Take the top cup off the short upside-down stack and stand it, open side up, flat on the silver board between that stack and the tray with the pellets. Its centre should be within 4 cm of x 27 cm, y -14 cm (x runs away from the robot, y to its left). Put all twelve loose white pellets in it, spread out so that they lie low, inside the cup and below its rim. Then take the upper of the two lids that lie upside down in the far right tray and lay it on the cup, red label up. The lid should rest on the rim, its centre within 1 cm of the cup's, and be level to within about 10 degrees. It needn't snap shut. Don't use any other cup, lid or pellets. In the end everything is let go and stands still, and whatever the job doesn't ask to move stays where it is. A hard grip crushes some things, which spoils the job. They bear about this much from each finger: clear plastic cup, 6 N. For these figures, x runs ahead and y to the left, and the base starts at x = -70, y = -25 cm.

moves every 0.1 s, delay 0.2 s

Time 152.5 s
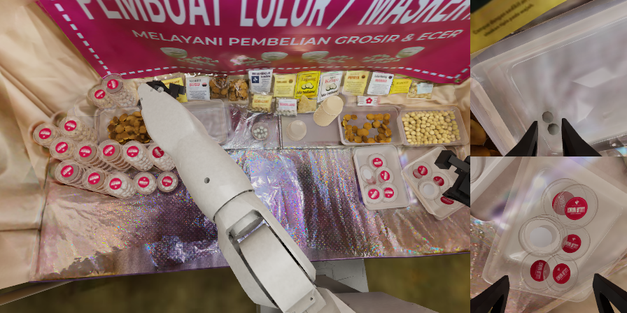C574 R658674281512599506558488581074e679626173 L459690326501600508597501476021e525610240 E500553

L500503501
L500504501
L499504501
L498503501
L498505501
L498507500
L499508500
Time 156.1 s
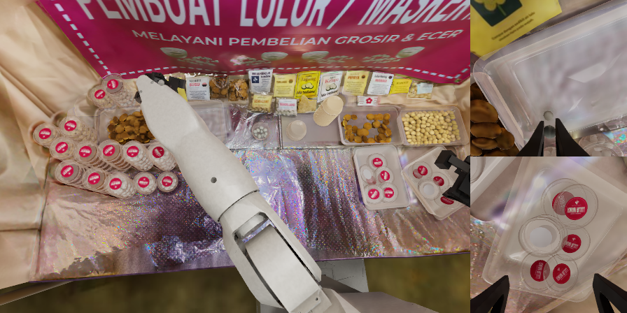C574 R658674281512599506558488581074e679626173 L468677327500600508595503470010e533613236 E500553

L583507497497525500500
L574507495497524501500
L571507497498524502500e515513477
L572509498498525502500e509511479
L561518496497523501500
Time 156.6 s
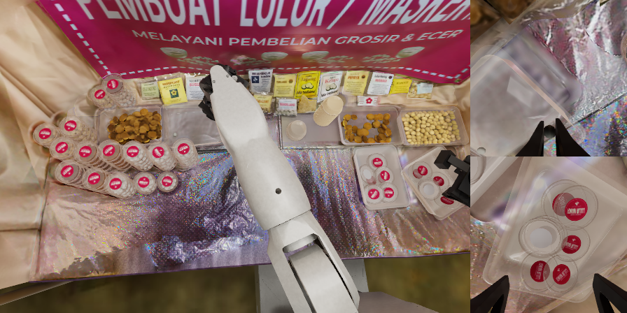C574 R658674281511599506557488581074e679626173 L509679329501600504573502432011e547619228 E500553

L547526496497519501500
L533523498498513501500
L526518498499510501500e495504495
L514510499500505500500e492503496
L499505498
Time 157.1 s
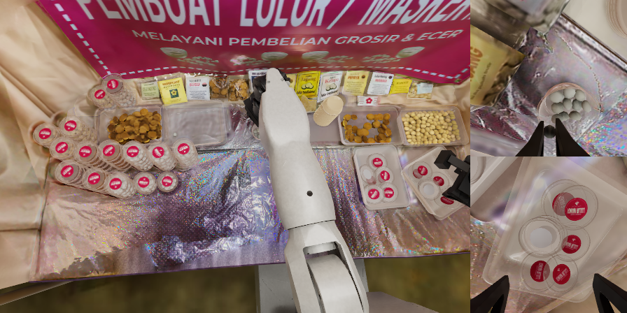C574 R658674281512599506558488581074e679626173 L530686330500600501552500415011e550621224 E500553

L487502498
L494502499
L499502499
hold
hold
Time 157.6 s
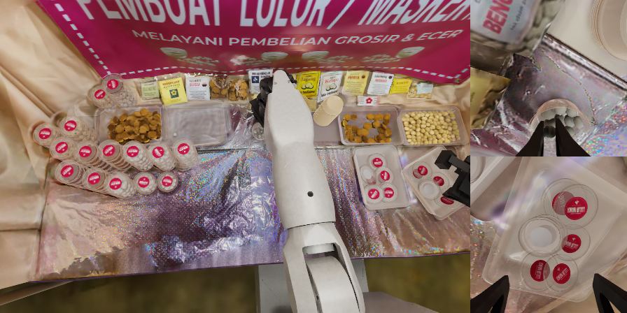C574 R658674281512599506558488581074e679626173 L530687329500600500551500414011e549621223 E500553

L499502500
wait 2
L499501501500500500514
L500501501500500500511
L493493500500498501506
L486485499499496501500
L466480499499495502500e472501500
L447480499499494502500e462500502
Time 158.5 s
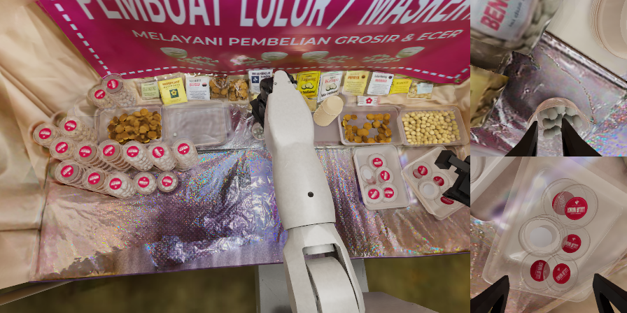C574 R658674281512599506558488581074e679626173 L529685328500600499553499415021e546621223 E500553

L428486498499492503500
L422491498499491504500
L430496499499492503500
L435500498498493502500
L434501498498493502500e462489510
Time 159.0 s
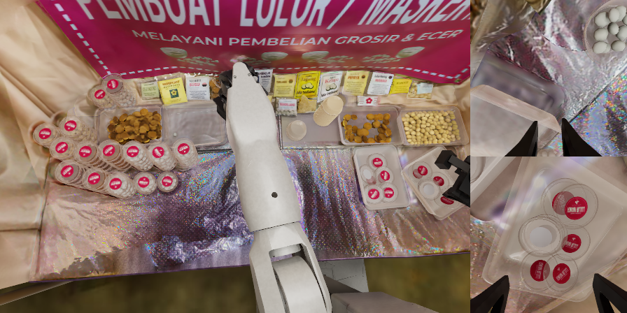C574 R658674281512599506558488581074e679626173 L495679326495600496565500424021e530618225 E500553

L433500499499493502500e460487511
L434506499499494502500
L442515499499496502500
L464520499
L481521499
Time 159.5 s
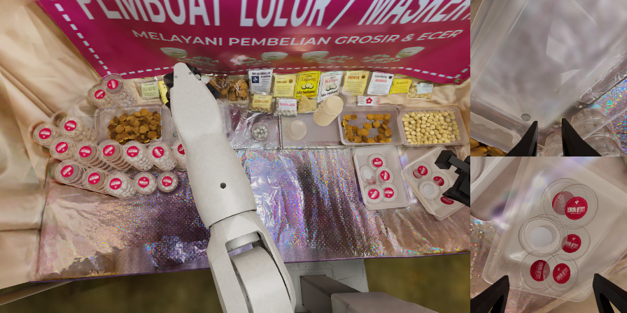C574 R658674281512599506558488581074e679626173 L466682324492600494572501430021e518614229 E500553

L493517500
L497511500
L499507501
L499506502
L499504502
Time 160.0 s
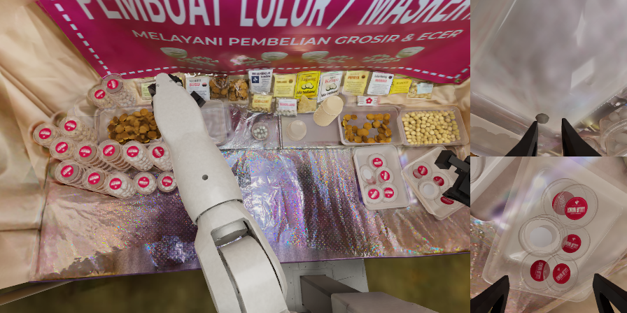C574 R658674281512599506558488581074e679626173 L461689323493599493572500430021e514610233 E500553

L500502501
hold
hold
hold
hold
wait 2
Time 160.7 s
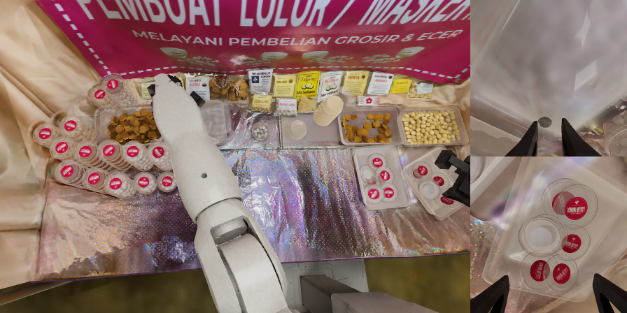C574 R658674281512599506558488581074e679626173 L461690323493600493572500430021e514610234 E500553

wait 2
L498505499
L495509498
L494511498
L494511498
L497507499
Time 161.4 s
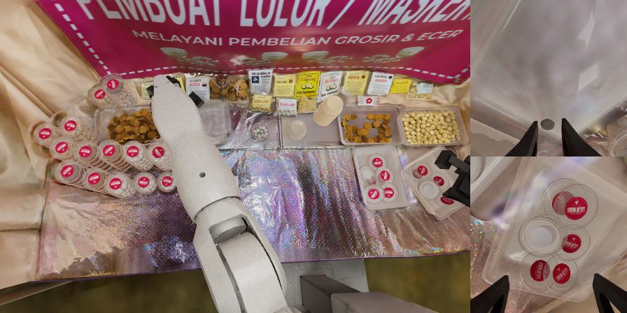C574 R658674281512599506558488581074e679626173 L460692322493600493571500430021e514609234 E500553

L499503500
hold
hold
hold
L500502500
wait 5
R500503498500497500500 L500502500501500500495
R501504496500495500500 L501502500501500499495
R502508491500492501500e480503485 L501502499500500499495
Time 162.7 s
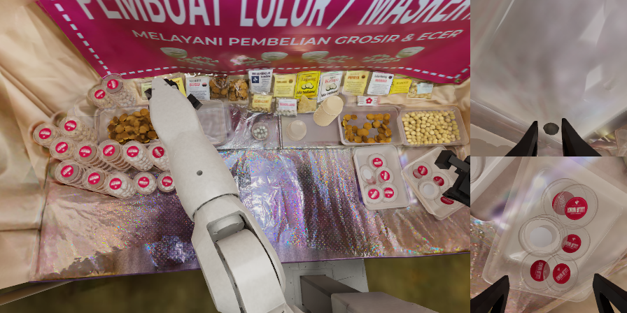C574 R658674281511599507556488582074e678626171 L459694323494600494572500430018e513609235 E500553

R503511488499490500500e474503480 L501501499500500500495
R498514487499489501500 L500502499500500500495
R492515487499487502500 L501502500500500500495
R499516493500493501500e492501491 L501501501500500500495
R505517499e486503496 L501498503500500500495
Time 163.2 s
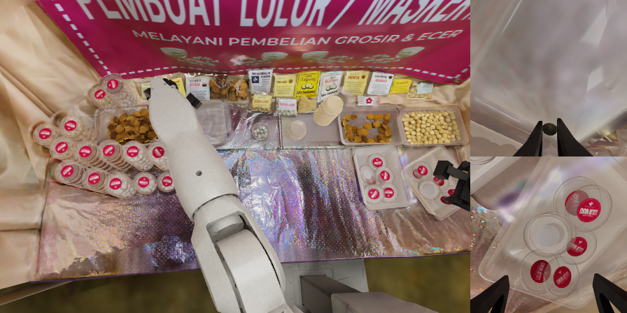C574 R658678277508599508540489591074e673626167 L459693323494600495572501430013e513609235 E500553

R499520502 L502486502500500500509
R491521502 L504475500
R495518504 L522466502
R498514506 L540465502501502500500
R498510505e488504504 L560481501501505499500
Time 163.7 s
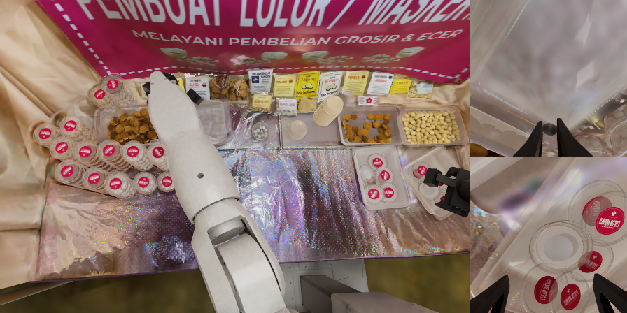C574 R659687277510599508539489591074e670626165 L461683324494600494572500431013e515611232 E500553

R498508503e487503503 L575498503501508498500
R497506501 L580507501501509497500e523517481
R499503501 L579507501501509496500e519514483
L572507500501508497500
L565508502502508498500
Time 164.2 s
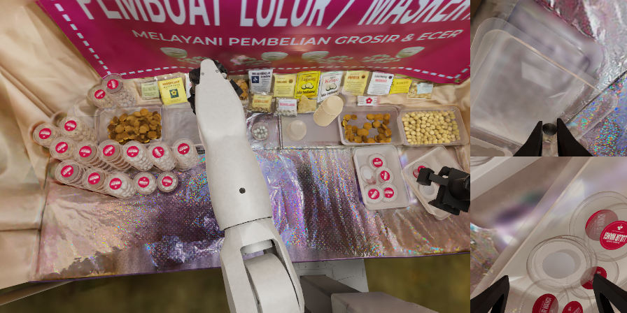C574 R657690278508599508540490591074e666627166 L496679326497600497562499421013e525618224 E500553

L561517502502508498500
L558524503502507497500
Re494502500 L541524500500505497500e513504498
Re493502500 L527519498500503498500e505503499
L507509499
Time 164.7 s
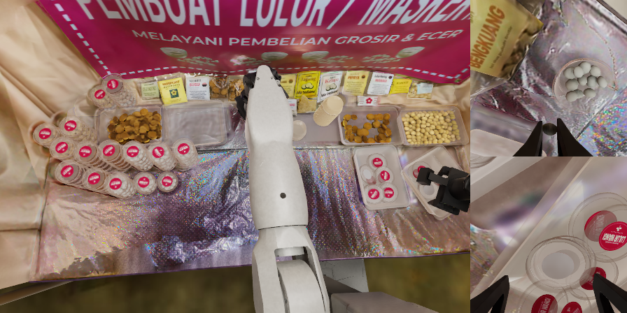C574 R658689278509599508539489591074e666627166 L525686329501600500551500414013e535621222 E500553

R497502499 L496503500
R498502499 L497502500
R499502499 L499502500
L498502500
hold
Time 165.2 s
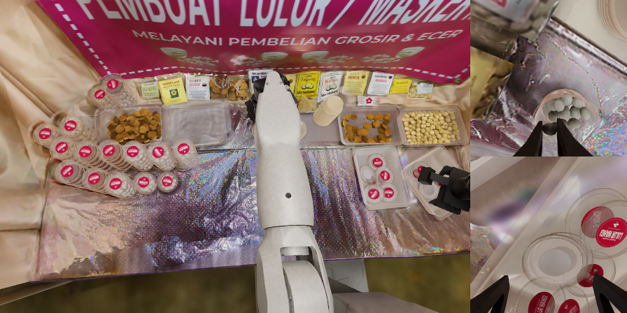C574 R658689278509599508540489591074e665627166 L526688329501600500551500414013e536621221 E500553

hold
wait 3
R501506503501500499500 L500501500500500500514
R500511505503500498500 L500501500500500500509
R500514504 L500495500
R498514503 L500489500
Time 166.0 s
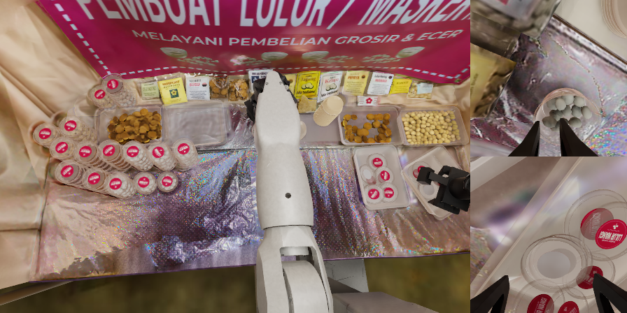C574 R659692279511599511539486591074e664627166 L526687329500600501551500414023e535621221 E500553

R498509502 L500483500
R498503502 L500479501
R498501501 L501487501
L501496501e492500500
L501501500e494500500
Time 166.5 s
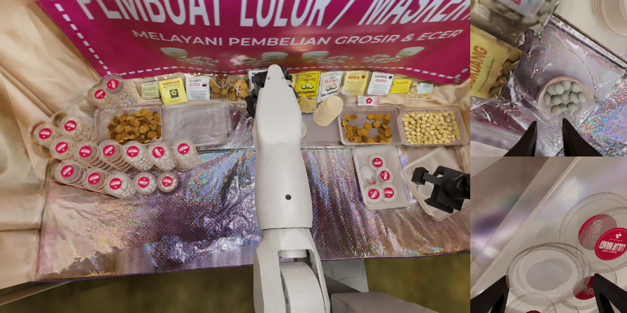C574 R659695280511599511539486591074e663627167 L526680329500600501551501414023e534621221 E500553

L499501499
L499501500
hold
L502502500
hold
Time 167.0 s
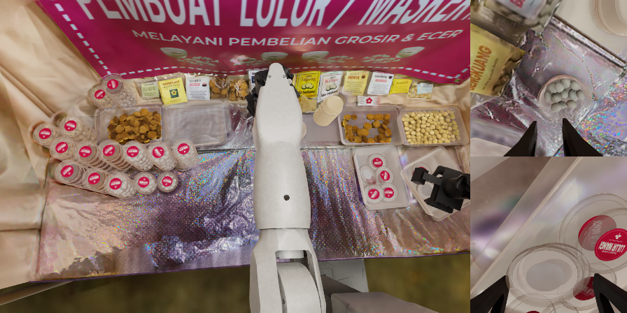C574 R658695280511599511539486591074e663627167 L526680329500600501551501414023e532621221 E500553

hold
R500501500500500500495 L501497500501498495540
R500501500500500500495 L502493500501496489540
R501501500500500500495 L502488496503492480538
R500501500500500500495 L506485493504489475519
R501501500500500500495 L511482483504488472508e500510475
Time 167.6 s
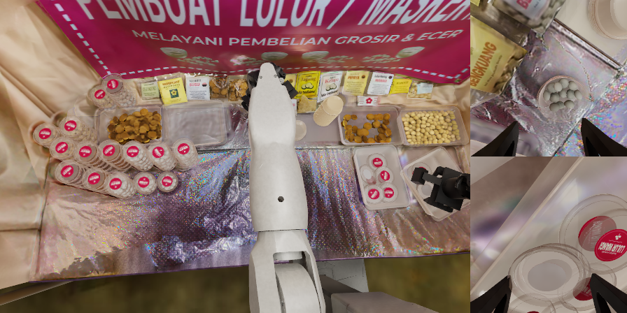C574 R658695280511599511539486591068e663627167 L525675329520598506558493419070e533622217 E500553

R501501500500500500495 L516481476504488471500e500512468
R501501500500500500495 L515481470504488470500
R501502500500500500495 L508482470504487472500
R500502500500500500495 L515483472504488471500e513511463
R500502500500500500495 L522483474504489470500e512509463
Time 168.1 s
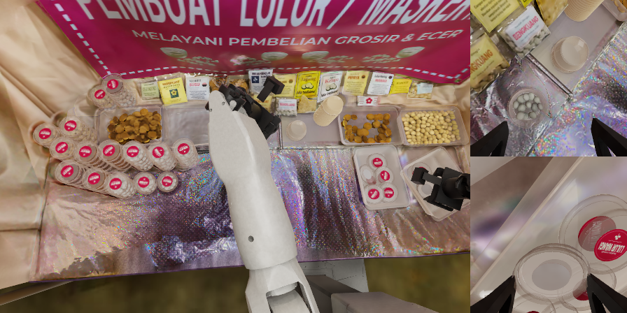C574 R658695280511599511539486591062e663627167 L528664319558578523566471431074e536626206 E500553

R500495499500500500509 L514485474504488471500
R499489498 L507486474504487471500
R499491499 L515484475504488470500e526505467
L521482476504488469500e525504465
R501503498 L513487476503489474500
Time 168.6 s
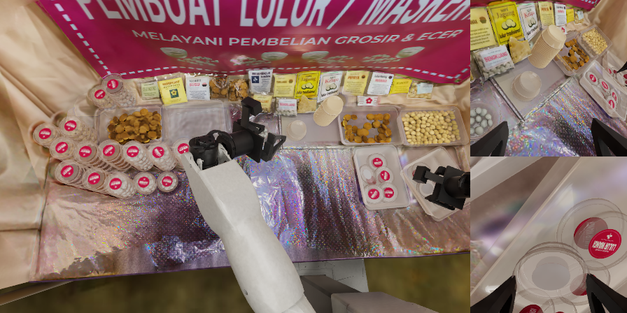C574 R657690281509599512539485591062e663627167 L536651307583529547555442439074e548629191 E500553

R502503498 L505491479502489478500
R502503498 L510492486502493483500e516500479
R501503498e495502500 L512491492502496487500e503501480
R500502499e495502500 L504498494501499495500
L494503496
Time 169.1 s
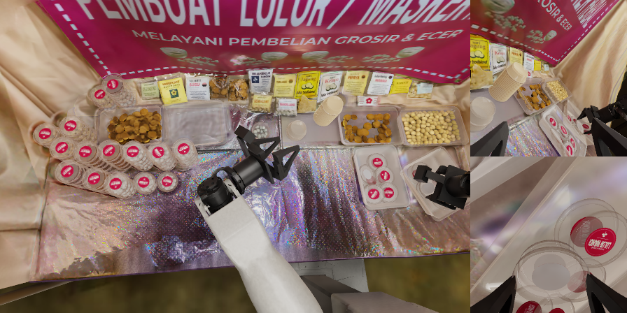C574 R657691281510599512539485591062e663627167 L542646300581500559542430442074e557629181 E500553

L497502500
hold
hold
hold
hold
hold
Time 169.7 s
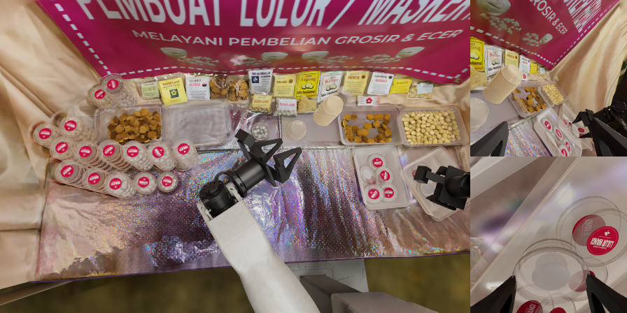C574 R657691280510599511539486591062e662627167 L540646299580500559542430443074e556629179 E500553

hold
R498489501 L505502499500502500500
R496476502 L511503499500505500500
R481468511503494512500 L520505498500509500500e474502492
R466469517506488524500 L524508497499512500500e465502492
R458473522508486529500 L529510494499516501500
R454477524508487529500 L530514492499517502500
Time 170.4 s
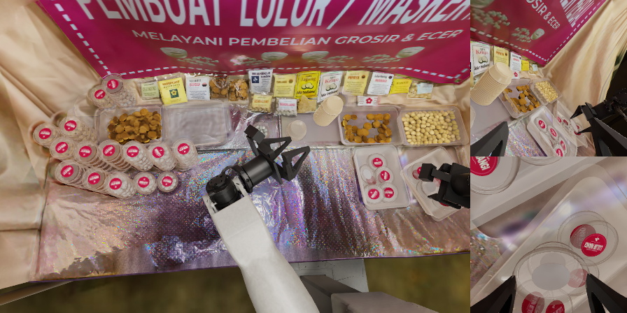C574 R649681282491599513533491594062e662627168 L549646300587498550534430437074e551629179 E500553

R447480524508486530500e496504519 L535512495500516501500e470500508
R446480524508486531500e498504522 L539508499501516501500e469500511
R453480523507486529500 L531508499500515501500
R457480524507487528500 L520508502500512502500
R453479525507486530500 L519504505500508501500e482499515
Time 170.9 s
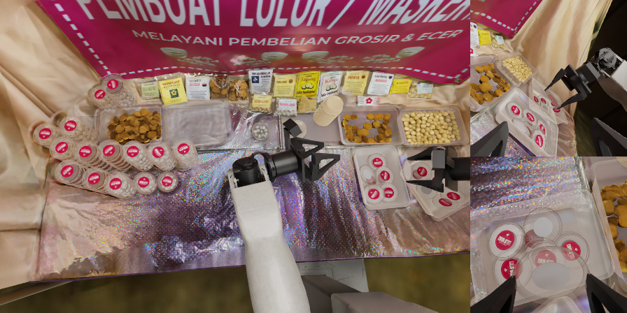C574 R622668293434574514511491599062e659629178 L568652297598500521515429431074e538629181 E500553

R447478524507485531500e500502538 L520501506500505500500e484499511
R447478526507486530500e504501542 L513501507
R450479526508486528500 L510503509
R462484522507489525500 L514502508
R460485515506489524500e498496539 L516501507e498501506
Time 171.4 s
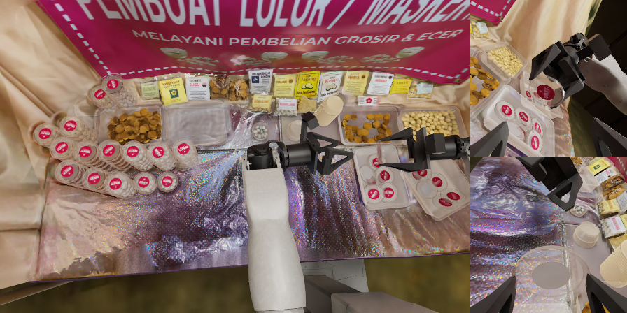C574 R599659302406533500494483598062e656629193 L575652300599501515511429430074e533628186 E500553

R468490507504491518500e510497529 L514500505e495500504
R484500503502494510500 L507500503
R504502506501499504500 L498502503
R501502502e507501504 L498502502
Re507501501
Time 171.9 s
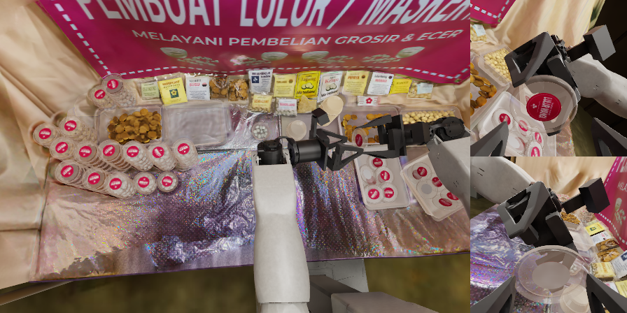C574 R585653306401505489488474596062e654627206 L581652302599500515510429430074e533628188 E500553

R501502499
R503502501
R502501501
hold
hold
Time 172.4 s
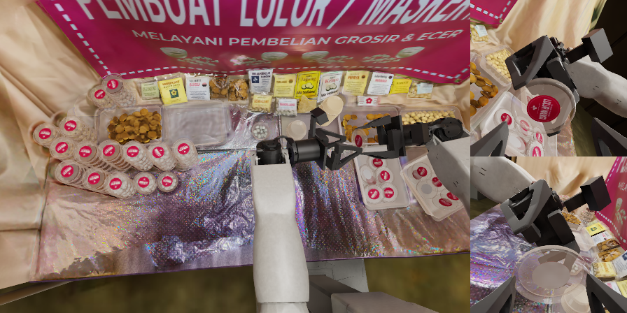C574 R585654305401505488487475596062e655627207 L581652302599500515510429430074e533628189 E500553

hold
L504501503
L508501506
L510500507
L513499506
L512500503500500499495
L509501502500500499495e497501503
L505501501500500500495e495501501
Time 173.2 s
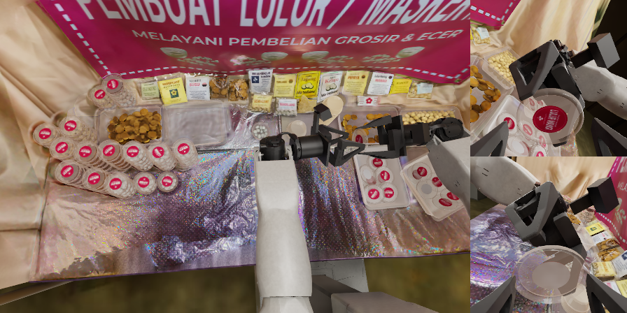C574 R585654305401505488487475596062e655627207 L585652305599500515511429430071e534628191 E500553

L500501500500500500495
L495501502500499500495
L498501500500500500495
R500502500 L500501500500500500495
L500501500500500500495
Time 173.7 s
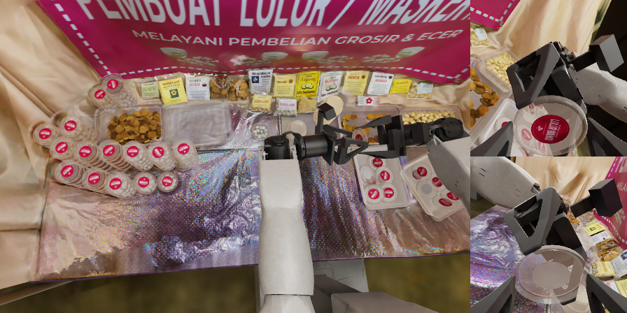C574 R585654305401505488488475596062e655627207 L586652305599500515510429430063e534628191 E500553

L500501500500500500495
L500501500500500500509
hold
L499502500
L500502500
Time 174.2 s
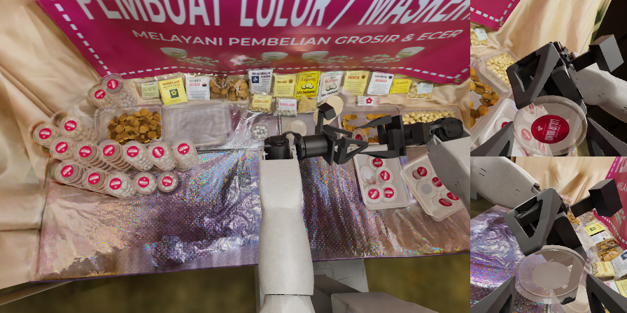C574 R585653305401505488488475596062e655627207 L586652305599500515510429430063e534628191 E500553

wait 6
R501501500500500500514
R501501500500500500513
R500502500500500500508
hold
hold
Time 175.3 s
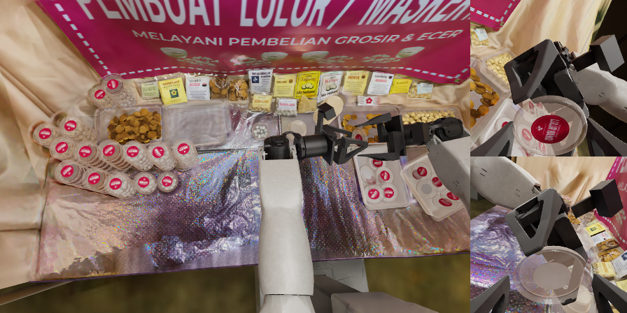C574 R585653305401505488487475596073e656627207 L586652305599500515511429430063e533628191 E500553

hold
R509501501 L488501499
R518501502 L476502499
R523503503e527500503 L465507503501503512500
R522503503e531499504 L460511507503505523500
R516504501 L454511515504507530500
R509503502 L450508522505507530500e442480529
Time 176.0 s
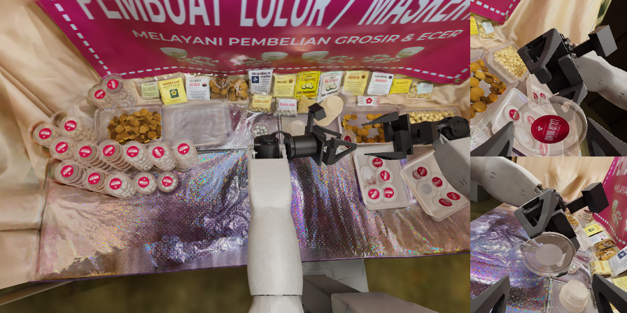C574 R591653305401504487487475596073e660627208 L576656304598515511518432429063e524625194 E500553

L451510524505507532500e445477532
R496501499e512500502 L452511522505508533500e450475531
R497501499e516499503 L452511522505508534500
R502503499 L454506524505508532500
R506502503 L454507524505507531500
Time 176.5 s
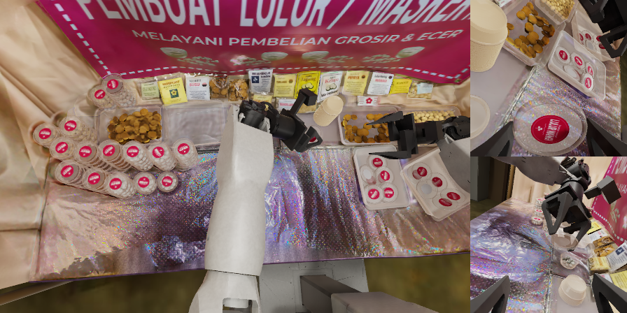C574 R591653305401504487486475596073e666626209 L554662312577563500540452422063e502616205 E500553

R499502500 L453510526505507531500
R496502497 L457511526505507530500
R497501498e512499502 L461512526505507531500
Re513499503 L474513523504507529500
R503502501 L485515522504507528500
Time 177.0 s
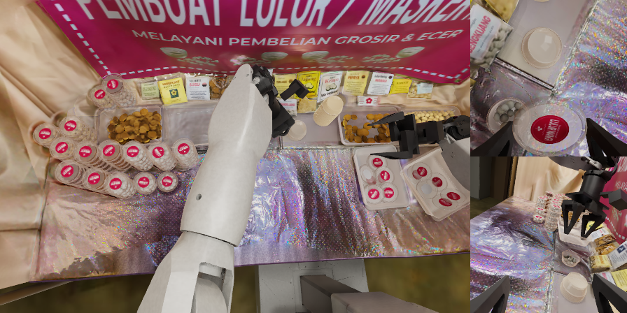C574 R591654305401504487487475596073e669626209 L532670322526596497546484413063e491605220 E500553

R504501503 L493519516504504520500
L500523511503503511500e520510509
R497502498 L502524502500501504500e519514500
R498502498 L503526494
Re509499502 L505522492
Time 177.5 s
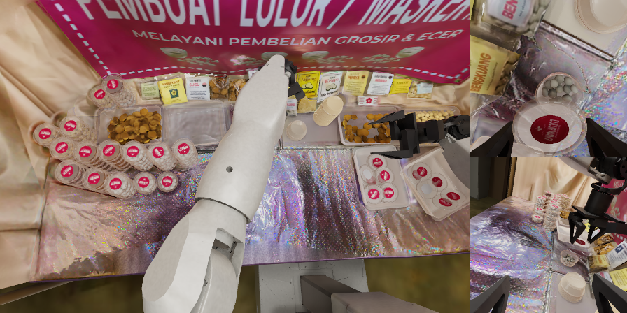C574 R593653306401505488487474596073e672625210 L527679329499600500543500410063e493603227 E500553

Re510499502 L502518494
R502502500 L502513496
R501500503 L503510498e510510495
L504507499e509509496
L506506497
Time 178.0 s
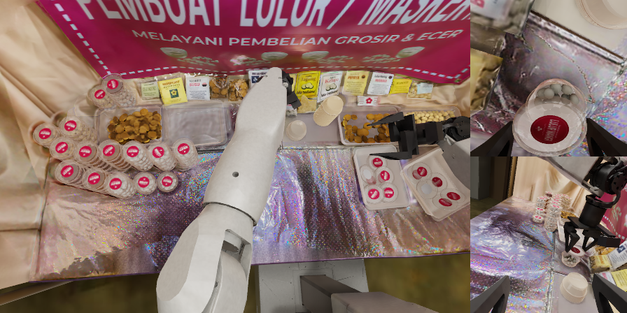C574 R593653306401505488487474596073e673625210 L526684327499600499543500410063e497605226 E500553

R499502499 L507505495
R500502499 L504504497
L503503498
L504503498
L504503498
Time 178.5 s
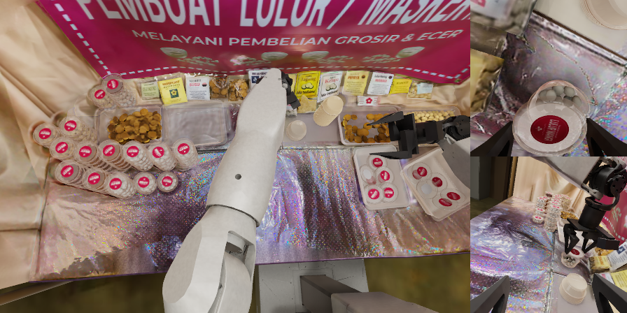C574 R593653306401505488487474596073e673625211 L526685327499600499544500410063e498607226 E500553

L502503499
L501502500
hold
hold
hold
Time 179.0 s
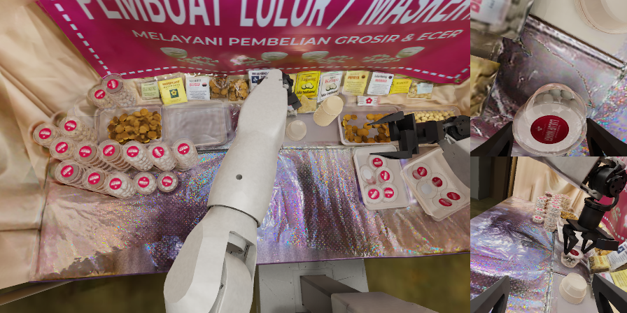C574 R593653306401505488487474596073e673625211 L527685327500600499543499410063e499607225 E500553

L501504498
L502508496
L502510496
L501512496
L501508498e507507496
L500504500e505506496
L501502500
L501502499
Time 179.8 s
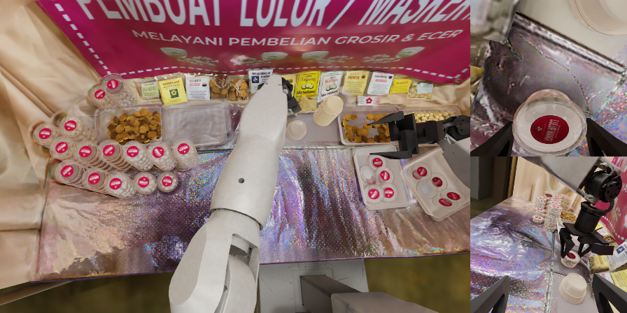C574 R593653306401505488487474596073e673625211 L528688325499600499544499410063e500608224 E500553

hold
hold
L500502500500500500515
L500501500500500500515
L500501500501500500509
hold
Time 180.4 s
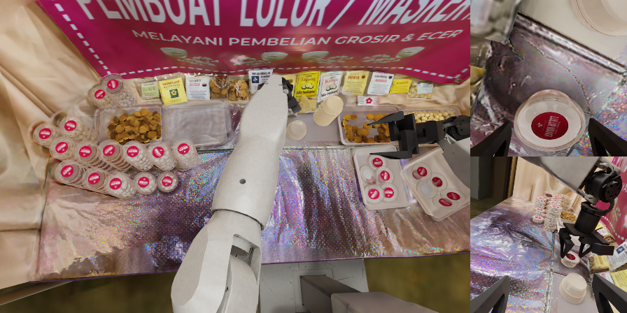C574 R593653306401505488487474596073e673625211 L528689325500600499543499410076e501609224 E500553

L499492498
L499479499
L498467492
L493462485e478497483
L491470483e483500481
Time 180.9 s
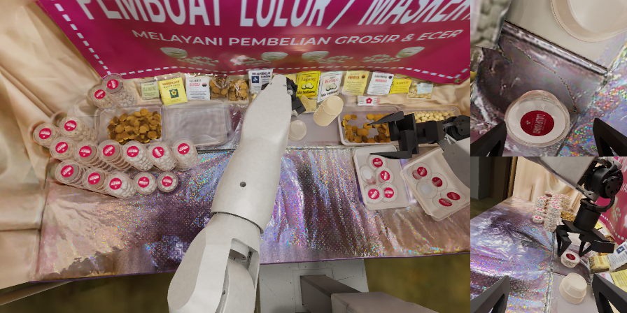C574 R593653306401505488487474596073e673625211 L530680322501600499543498410077e498608221 E500553

L495485482
L500499486
L498502494
L498500500
L497499501
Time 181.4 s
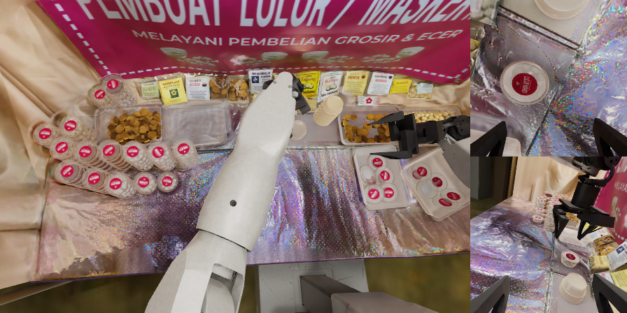C574 R593653306401505488487474596073e673625211 L529674317500600499543499410077e492607216 E500553

L497499501
L497499501
L498500501
hold
hold
hold
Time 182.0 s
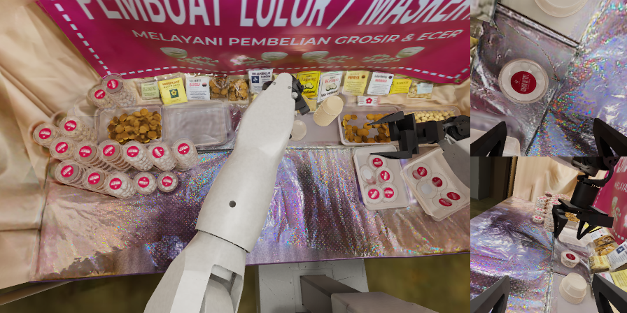C574 R593653306401505488487474596073e673625211 L529673317500600499543499410077e492607216 E500553

hold
hold
hold
hold
hold
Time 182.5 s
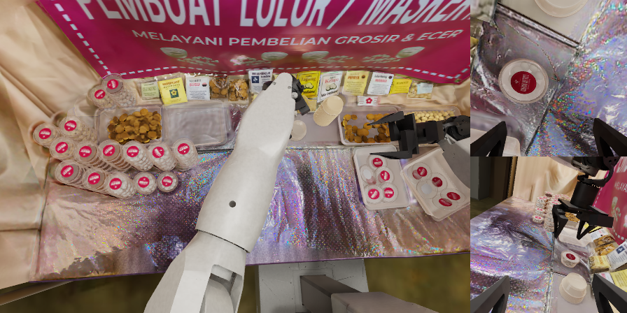C574 R593653306401505488487474596073e673625211 L529673317500600499543499410077e492607216 E500553

hold
hold
hold
hold
hold
